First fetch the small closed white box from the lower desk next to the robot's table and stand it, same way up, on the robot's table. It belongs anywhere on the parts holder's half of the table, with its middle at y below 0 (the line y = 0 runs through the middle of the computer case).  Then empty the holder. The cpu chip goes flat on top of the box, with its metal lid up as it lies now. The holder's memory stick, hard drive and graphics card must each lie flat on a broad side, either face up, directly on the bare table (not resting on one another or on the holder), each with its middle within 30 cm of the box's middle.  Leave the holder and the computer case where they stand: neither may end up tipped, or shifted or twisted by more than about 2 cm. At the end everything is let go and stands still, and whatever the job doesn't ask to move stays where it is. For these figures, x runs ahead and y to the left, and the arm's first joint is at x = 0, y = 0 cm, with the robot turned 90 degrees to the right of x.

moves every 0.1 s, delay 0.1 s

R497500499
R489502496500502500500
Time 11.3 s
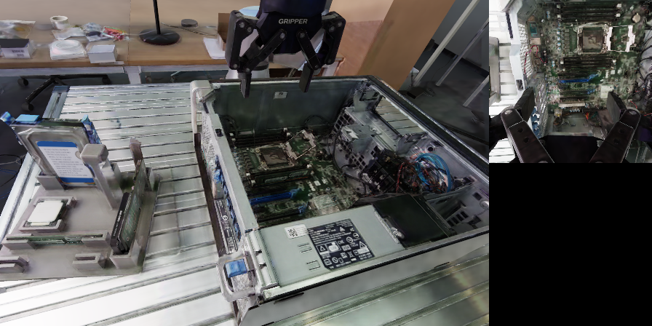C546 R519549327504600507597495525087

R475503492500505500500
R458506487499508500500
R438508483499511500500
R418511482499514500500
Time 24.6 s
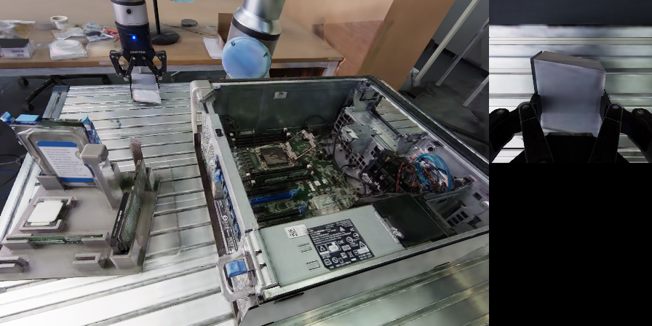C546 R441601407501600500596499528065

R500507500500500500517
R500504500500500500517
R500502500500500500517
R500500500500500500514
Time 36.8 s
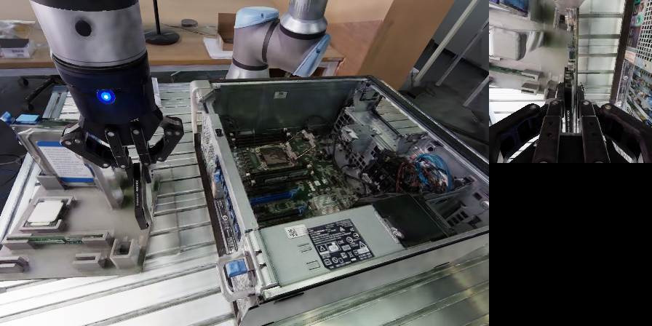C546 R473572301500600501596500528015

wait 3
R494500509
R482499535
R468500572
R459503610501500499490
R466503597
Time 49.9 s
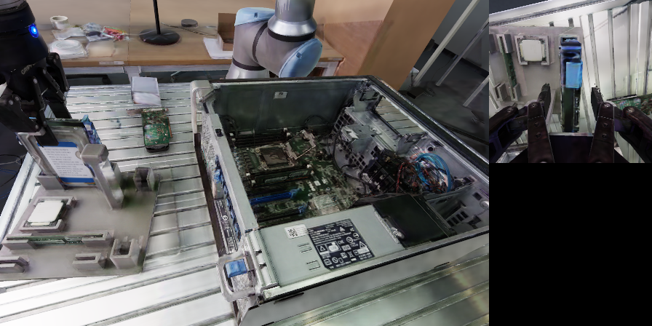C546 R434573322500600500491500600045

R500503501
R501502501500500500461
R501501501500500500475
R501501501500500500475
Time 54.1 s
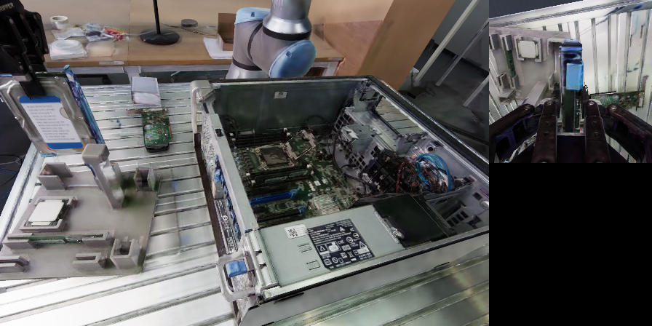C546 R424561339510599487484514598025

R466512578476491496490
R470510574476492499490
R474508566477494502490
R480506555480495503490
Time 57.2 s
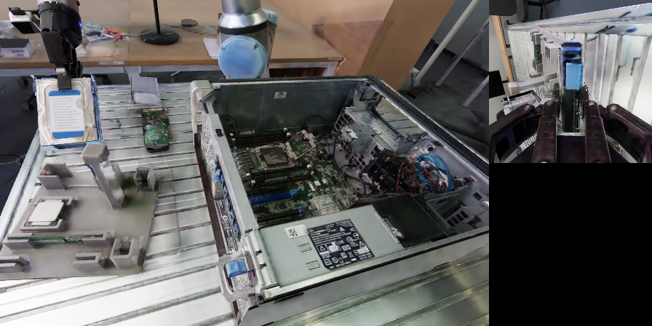C546 R415582364524553419485585551025

R499522500480500494490
R499522500480501494490
R499519500485501496490
R499517500489501497490
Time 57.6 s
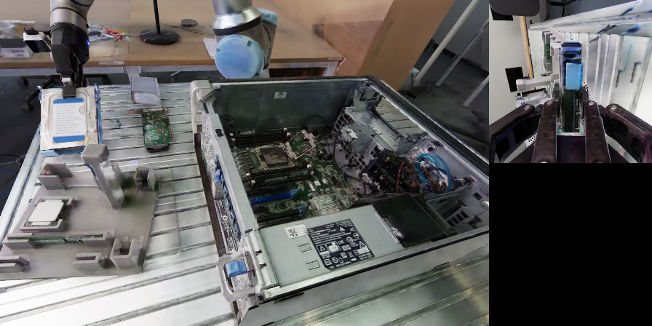C546 R415587364526538411490592537025

R499515500494500498490
R499514500497500499490
R499510500498500500527
R499507500499500500527
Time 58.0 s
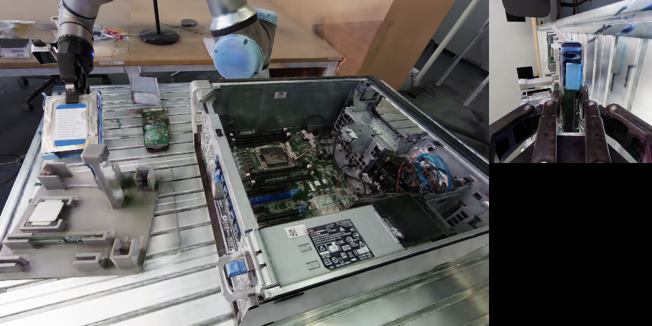C546 R415591364526534410491594533025

R499504500500500500527
R499502500500500500527
R499501500500500500520
R499501500500500500506
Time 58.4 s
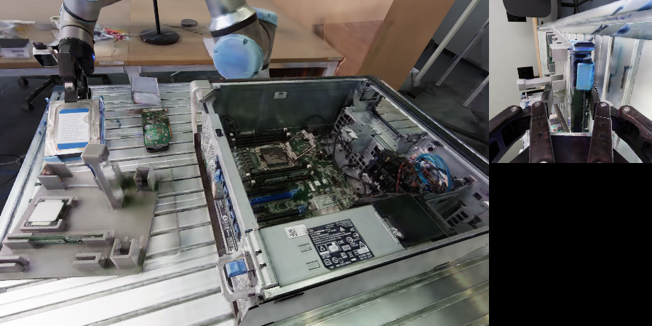C546 R415591364526534410491594533052

hold
hold
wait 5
R501503500507500502500
R501507499515500504500
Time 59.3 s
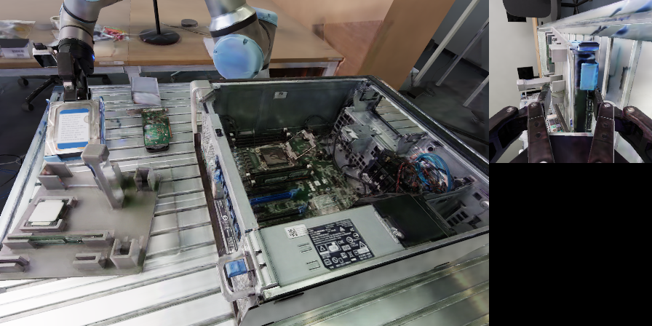C546 R414592364526536410490593534052

R502511499522500507500
R501513499526500508500
R500514500528500509500
R500513501528500509500
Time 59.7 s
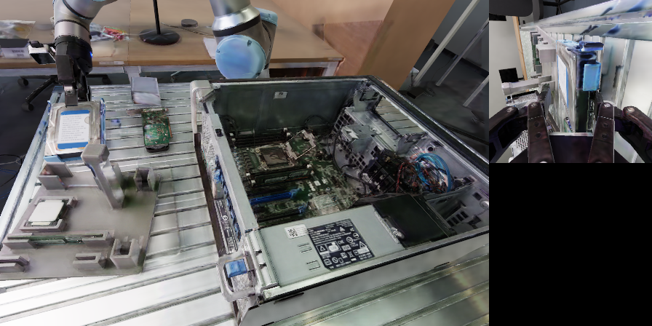C546 R415594364524552418486586550052

R498510507521501507500
R496506512514501505500
R495503516508501503500
R494501519504500501500
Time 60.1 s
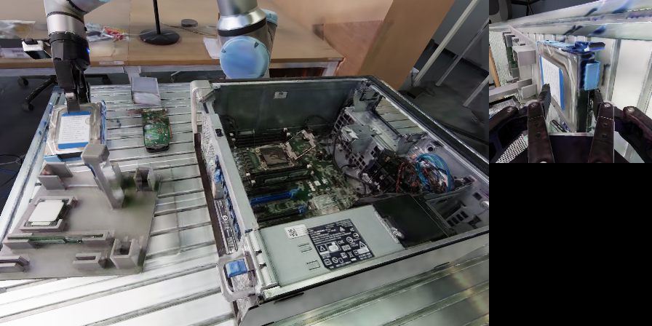C546 R414597365521566428482575563052

R494500521
R494500522
R494496520503500501500
R495493519506500502500
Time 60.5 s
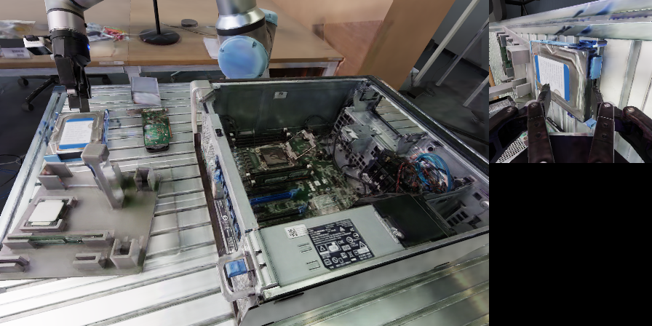C546 R413597370521567429482574564052

R496488514511500504500
R497484510516500505500
R498481507519500506468
R499480504521500507468
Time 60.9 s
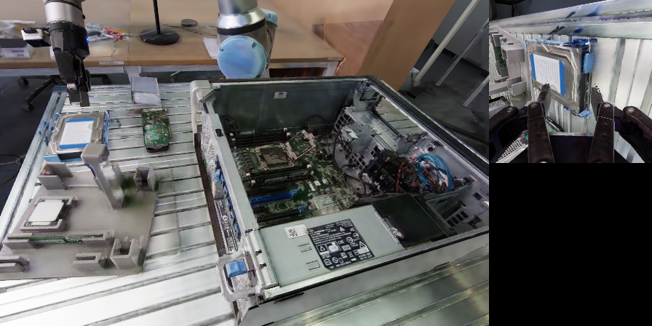C546 R412594373519576437479565573052

R499479503522500507468
R500479502522500507490
R500478502523500507481
R499477503523500507500
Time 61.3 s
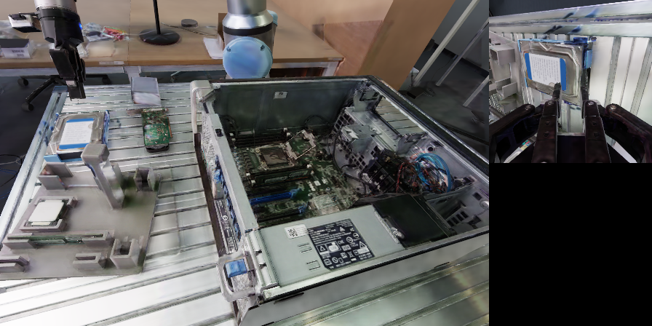C546 R412589374515587453476550583020

R499482502517500506500
R499487502512500504500
R499492501507501503500
R499496501503500502500
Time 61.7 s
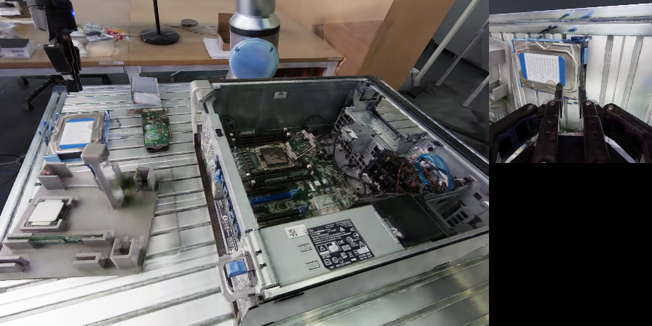C546 R412585374511592463474539589020

R499498501
hold
hold
hold
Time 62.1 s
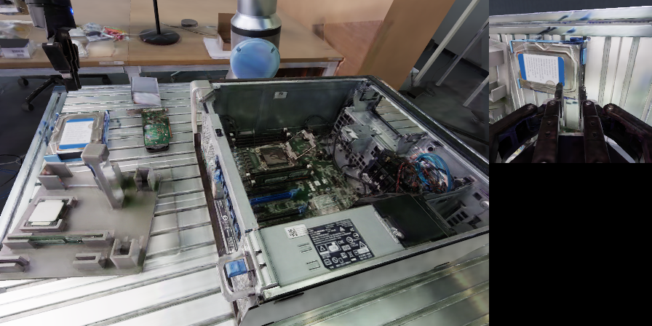C546 R411585375510593464474537589020

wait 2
R501500497501501499500
R500500490502501498500
R500501479504501497500
R500501465507502496500
R502502449510502496500
R505502434512503496500
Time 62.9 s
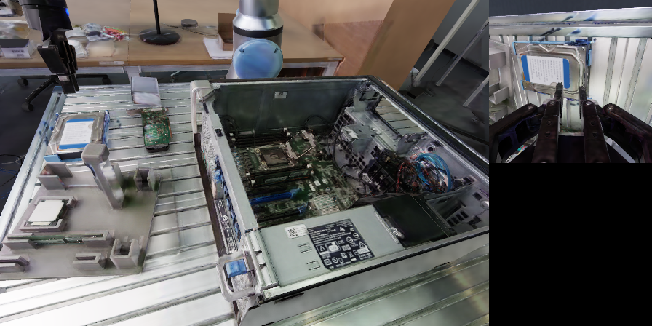C546 R412585367513594469476533591020

R509502420514504497500
R515502407516505498500
R521502397517506500500
R529503389517507502500
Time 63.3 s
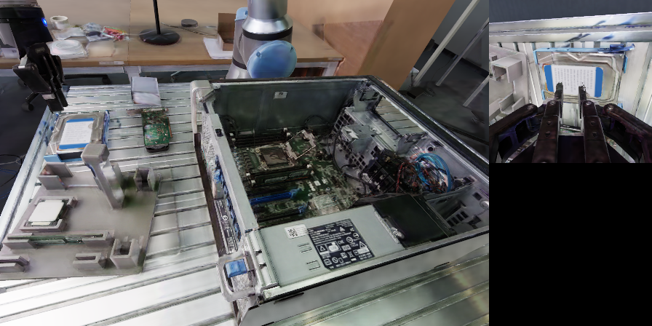C546 R414585349514597479479524595020

R538503384516507504500
R546503382515507506500
R553503384513507507500
R558503390511507508500
